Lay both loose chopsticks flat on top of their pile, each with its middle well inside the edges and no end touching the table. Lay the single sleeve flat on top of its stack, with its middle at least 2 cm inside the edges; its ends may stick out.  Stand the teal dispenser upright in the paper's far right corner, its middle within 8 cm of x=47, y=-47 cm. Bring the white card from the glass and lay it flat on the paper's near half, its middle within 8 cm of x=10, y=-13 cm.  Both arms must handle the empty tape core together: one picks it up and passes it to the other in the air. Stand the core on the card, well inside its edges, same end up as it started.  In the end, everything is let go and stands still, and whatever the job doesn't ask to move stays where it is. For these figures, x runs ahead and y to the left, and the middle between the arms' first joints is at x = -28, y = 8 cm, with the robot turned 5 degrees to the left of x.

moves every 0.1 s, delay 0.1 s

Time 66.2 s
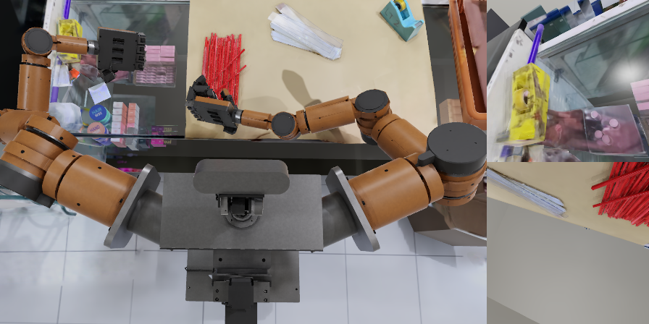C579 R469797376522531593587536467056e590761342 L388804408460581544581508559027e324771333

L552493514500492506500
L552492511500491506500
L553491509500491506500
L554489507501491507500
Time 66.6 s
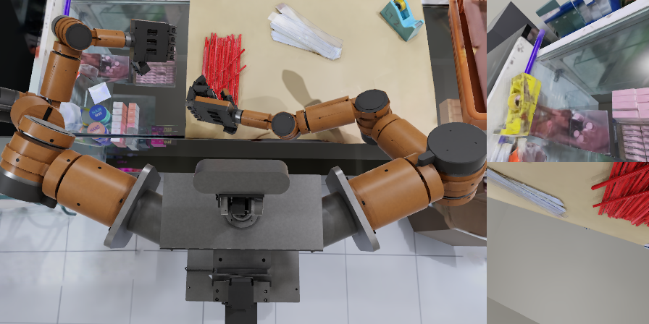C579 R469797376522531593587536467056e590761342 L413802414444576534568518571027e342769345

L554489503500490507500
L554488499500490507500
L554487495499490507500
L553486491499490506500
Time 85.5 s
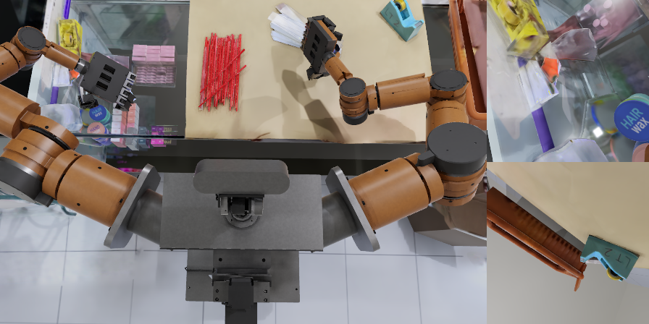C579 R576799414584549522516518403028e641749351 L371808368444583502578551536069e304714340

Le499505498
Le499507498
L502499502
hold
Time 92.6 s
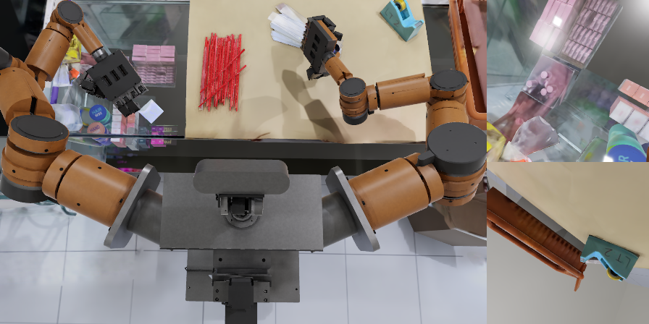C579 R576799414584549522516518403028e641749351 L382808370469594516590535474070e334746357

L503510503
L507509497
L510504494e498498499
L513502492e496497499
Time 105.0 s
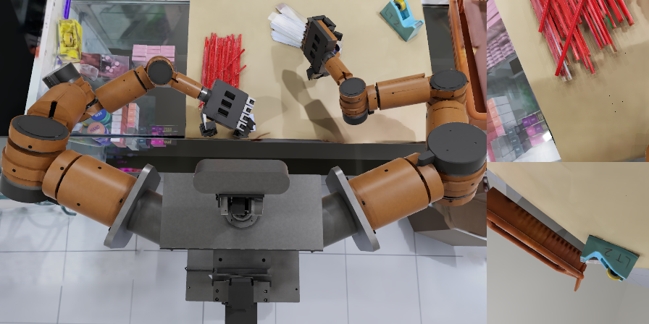C579 R576799414584549522516518403028e641749351 L476811342466594495589534530069e369768349

hold
hold
hold
L497493500
L494486499
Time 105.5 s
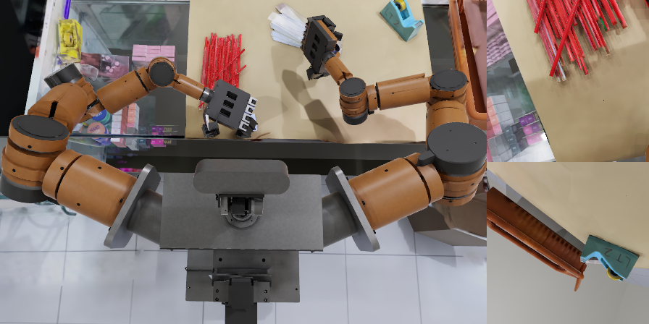C579 R576799414584549522516518403028e641749351 L477811342466594494589534531070e369768349

L477490499500505500500
L461496499500510500500
L476505501500506500500
L494513502500502500500
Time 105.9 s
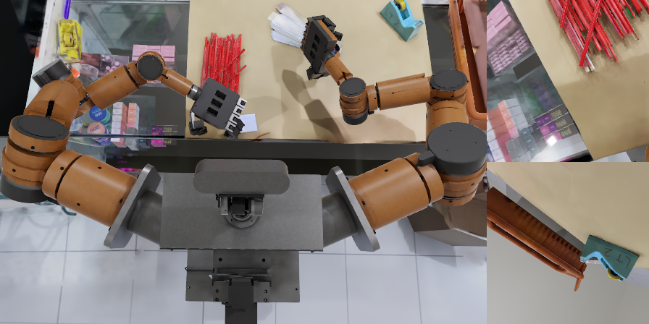C579 R576799414584549522516518403028e641749351 L467808342466594498591534523071e363767351

L505509502
L511504503
L516502503500499500500
L519501503500497500500
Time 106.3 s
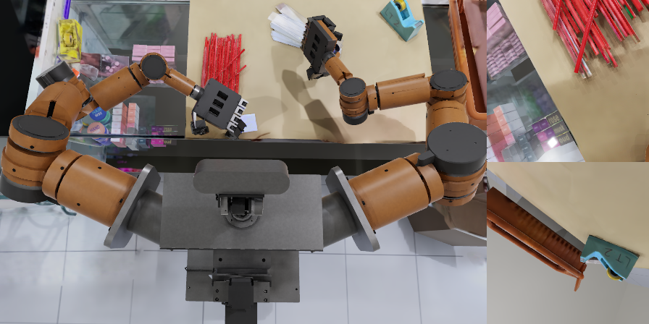C579 R576799414584549522516518403028e641749351 L470811343466594498591534522070e366768350

L520500503500496500500
L522500503500495500500
L523500503500495500500
L522500503500495500500
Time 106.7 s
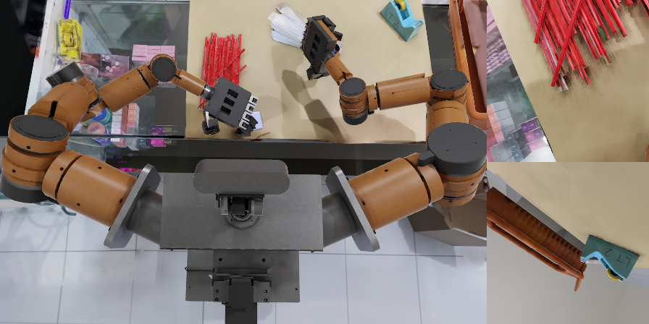C579 R576799414584549522516518403028e641749351 L479811344466594495590534528070e373768350

L522499503501495500500
L522499503501495500500
L522499503500495500500e518503494
L522500503500495500500e518503493
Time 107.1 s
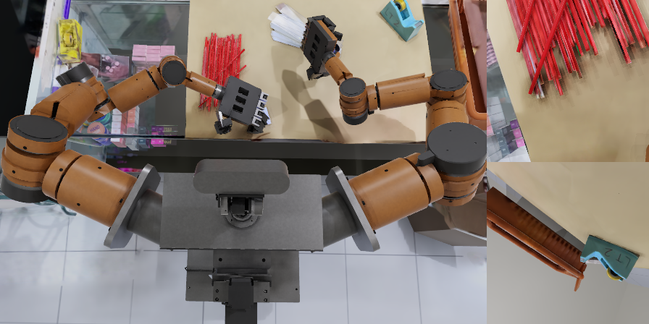C579 R576799414584549522516518403028e641749351 L488811345466594493587534535069e379767349

L523500503500495499500
L522499504500495499500
L519499503500496500500
L516500502500497500500
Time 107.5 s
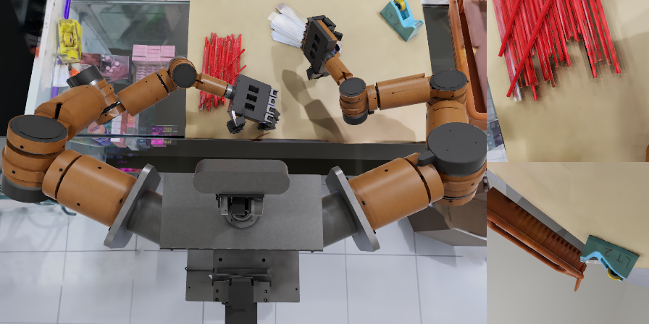C579 R576799414584549522516518403028e641749351 L497811347467594490584534542069e387768346

L509500501
L502499500
hold
hold
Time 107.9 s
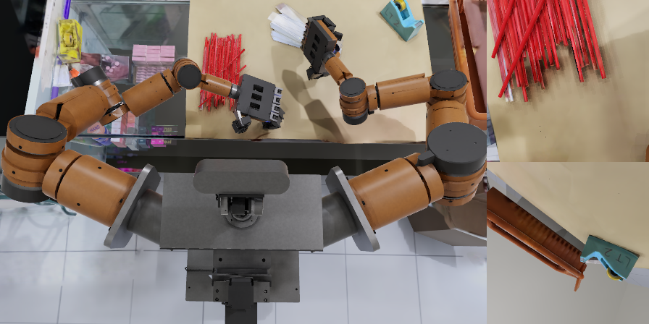C579 R576799414584549522516518403028e641749351 L501811347467594489583534544070e390767346

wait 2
L497493500
L494487499
L476491501500508500500
L459497502500515501500
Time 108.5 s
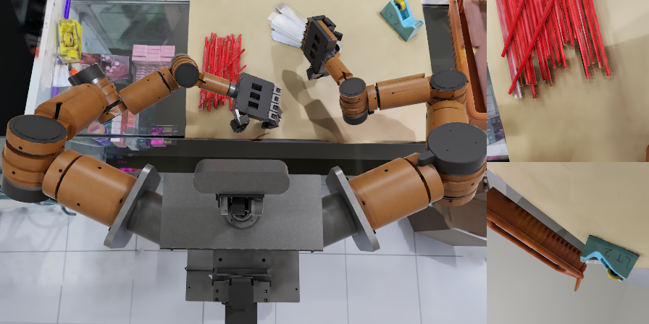C579 R576799414584549522516518403028e641749351 L500808347467594489583534544070e389766347

L468504503499511501500
L480509503500508500500
L495509502500504500500
L509507503
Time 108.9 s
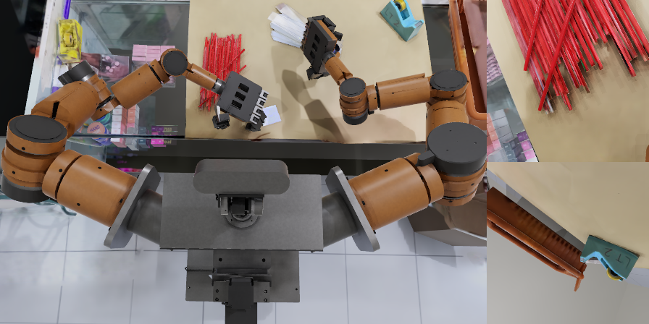C579 R576799414584549522516518403028e641749351 L487810348465594496590534528070e383766350

L514504503
L515502503500498500500
L518501502500496500500
L521500502500495500500
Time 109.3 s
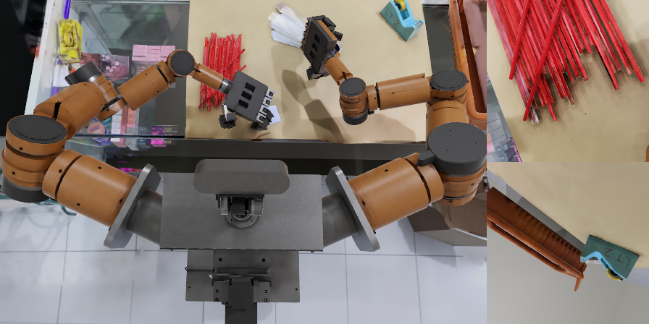C579 R576799414584549522516518403028e641749351 L491811349465594495589535529070e388765349

L500500500500500500500
L500500500500500500500
L512504505500496501500
L512502504
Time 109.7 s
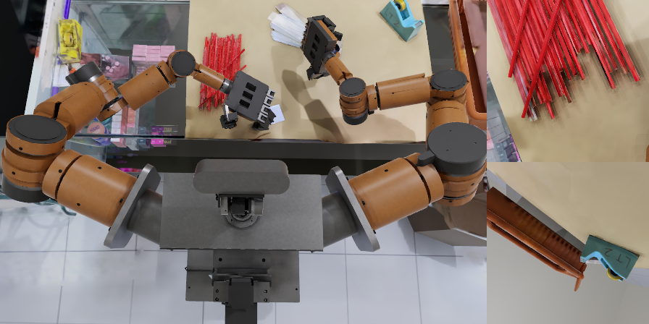C579 R576799414584549522516518403028e641749351 L492811349465593494589535530070e388765349

L503498499
hold
hold
hold
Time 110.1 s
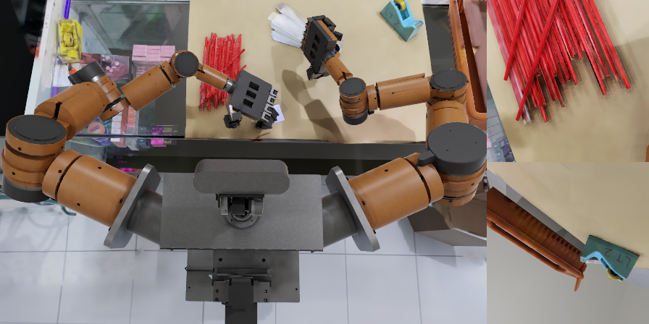C579 R576799414584549522516518403028e641749351 L495811350465593494588535532070e391765348

hold
L504500500500499500500
L508500500500498499500
L513500501500497499500
L516500501500495500500
L519500501500495500500
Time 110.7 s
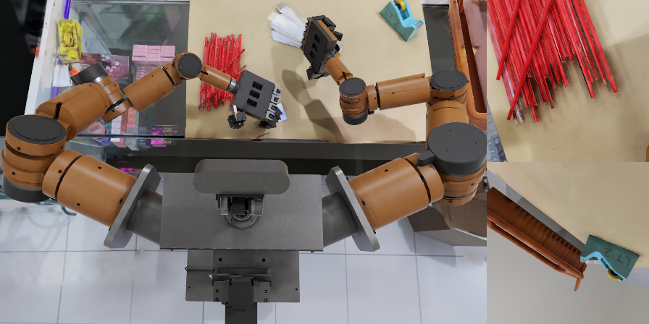C579 R576799414584549522516518403028e641749351 L500812350466594492587535536070e393765347

L521500501500495499500
L521499502500494499500
L521500502500494500500
L521500502500494500500
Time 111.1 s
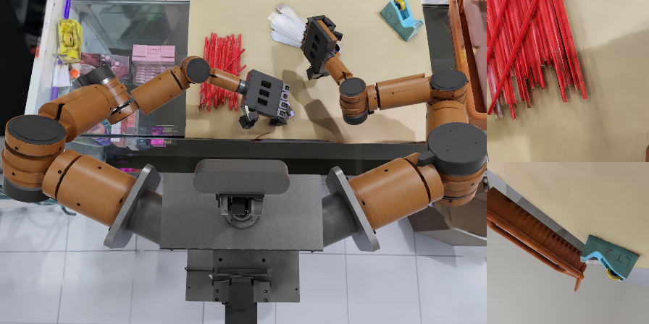C579 R576799414584549522516518403028e641749351 L509812351467594489583534544069e399763345

L521499502500494500500
L521499502500494500500
L521499502500494500500
L521499502500494500500
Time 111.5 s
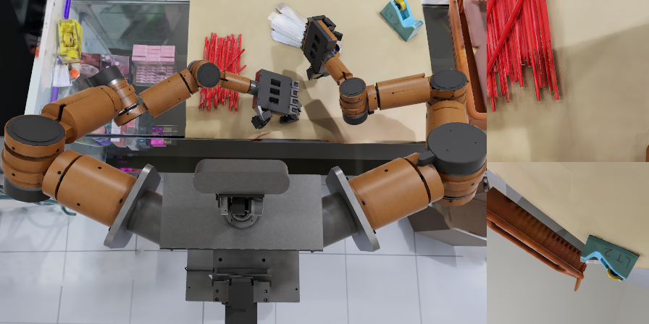C579 R576799414584549522516518403028e641749351 L518812352468594486578534552069e406761342

L521499502500494500500
L518500501500495500500
L515499501500496499500
L508499500
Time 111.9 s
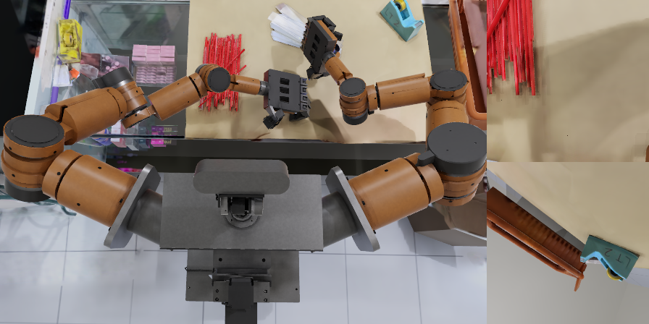C579 R576799414584549522516518403028e641749351 L526812353470594483574534558069e412758340

L502500499e501496502
Le500496503
hold
hold
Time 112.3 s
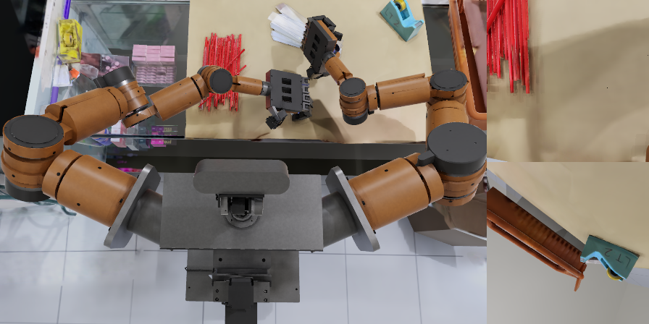C579 R576799414584549522516518403028e641749351 L528811352470594483573534559070e413757340

hold
L498493500
L496487500
R498500495500502499500 L486476500501501500500
R495501490500503499500 L477467500501502500500
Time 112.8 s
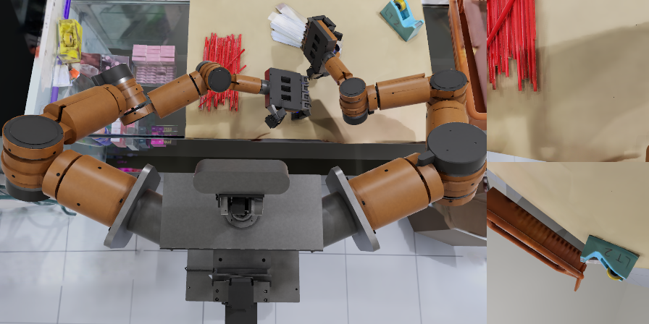C579 R576799414584549522515518403028e640750351 L526807352470594482573534559070e409757343

R490502483500503498500 L460480505503506500500
R488502477500504497500 L445493506503508499500
R486501476500504498500 L441498505502508499500
R486501476500504498500 L441499505503508500500
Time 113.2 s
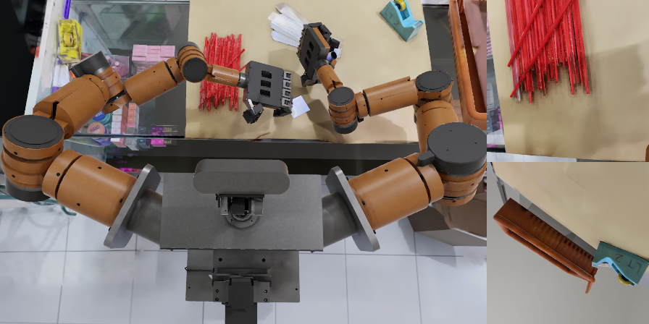C579 R573799406587546516509517402028e630753352 L507799353470595488579532552070e392758353

R486502475500504498500 L441499505502508499500
R486502476500505498500 L441498505502508499500
R487501476500505497500 L441498505502507500500
R487500475500504497500 L442499505502507500500
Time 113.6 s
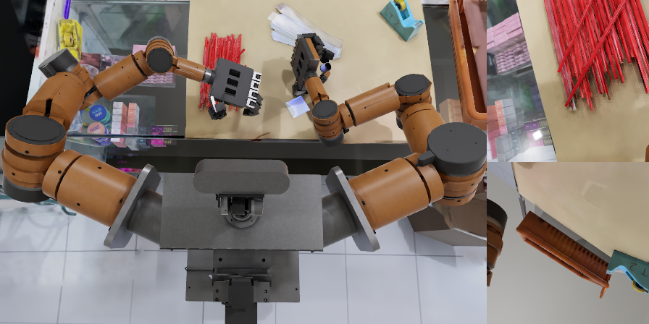C579 R567800396590542509502517402028e617757351 L481797356471595496586528542070e369760356

R489501481500503498500 L442499504502507499500e455503493
R492501487 L442498504502508499500e456501491
R496500493 L441499505501508500500
L441499505501507500500
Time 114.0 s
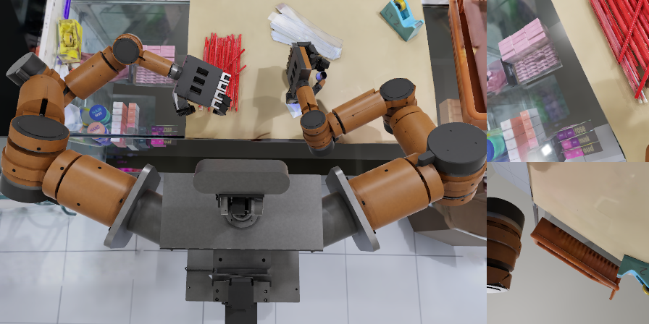C579 R563800388591540506498517402028e608759349 L455796358472596503591526532070e349759354

L447499504501506499500
L452499504501506499500
L466500503501504500500
L481501501
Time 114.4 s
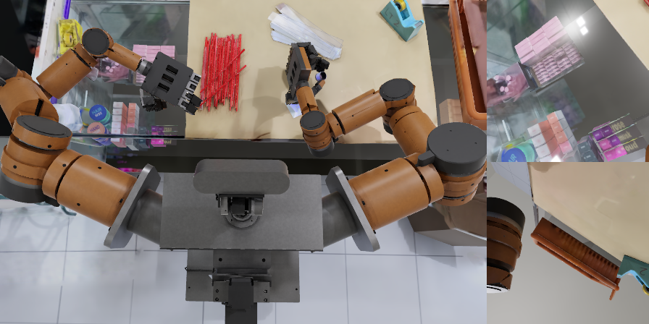C579 R563800388591540506499517402028e608759349 L433795360474596508595524523070e333755351

L491500500
hold
hold
hold
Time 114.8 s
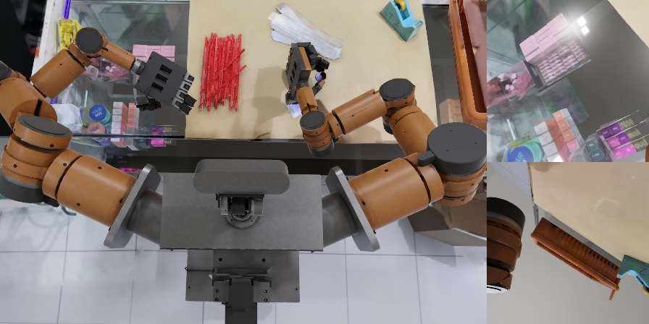C579 R563800388591540506499517402028e607759349 L430795361474596508594524522070e330754350

R495501495
R491502489
R483504478
R476505470
R473506467
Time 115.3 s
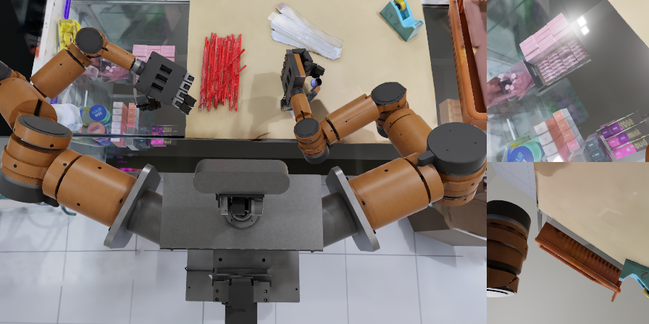C579 R557801381591540505498518402028e601761346 L430795361474596508595524522070e330754350

R473506466
R478509472
R483512479
R491513489
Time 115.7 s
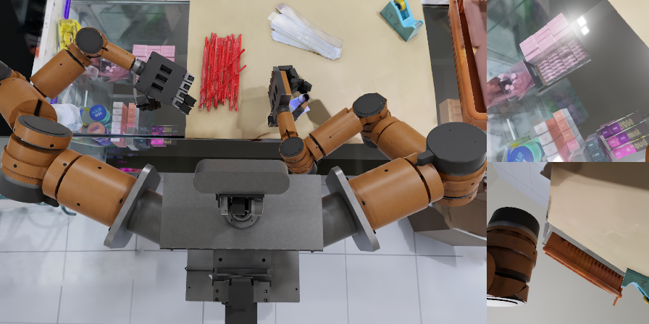C579 R547805369591540506498517402028e589764339 L430795361474596508595524522070e330754350

R497513497
R500512499
R500511500
R500506500
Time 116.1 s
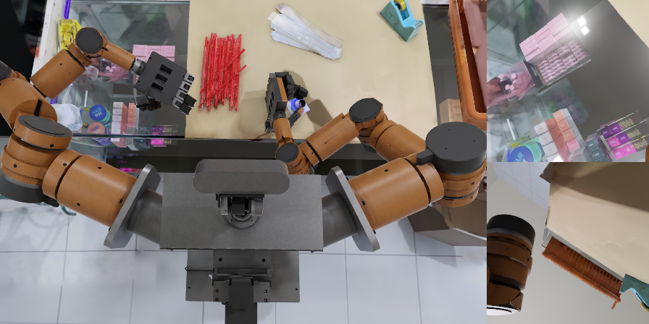C579 R545810367591540506499517402028e587765336 L430795361474596508595524522070e330754350

hold
hold
hold
R500498500500501500520
